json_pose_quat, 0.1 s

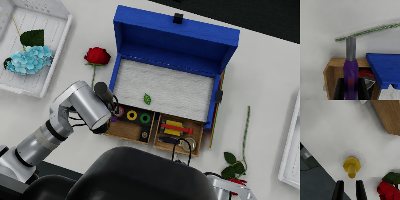R 109 -196 80, 0 1 -100, 87 -50 -1, 21. L 246 177 99, -1 -3 -100, 99 12 -2, 21. Camera 168 -9 1071, 19 6 -98, 30 -95 0
{"right": {"position": [0.109, -0.196, 0.080], "rotation": [0.004, -0.865, -0.502, 0.000], "gripper": 0.021}, "left": {"position": [0.246, 0.177, 0.099], "rotation": [0.007, 0.664, 0.748, -0.017], "gripper": 0.021}}

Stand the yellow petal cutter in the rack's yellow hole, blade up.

{"right": {"rotation": [0.003, -0.865, -0.501, 0.000], "gripper": 0.020}, "left": {"position": [0.239, 0.113, 0.092], "rotation": [0.007, 0.673, 0.740, -0.011], "gripper": 0.000}}
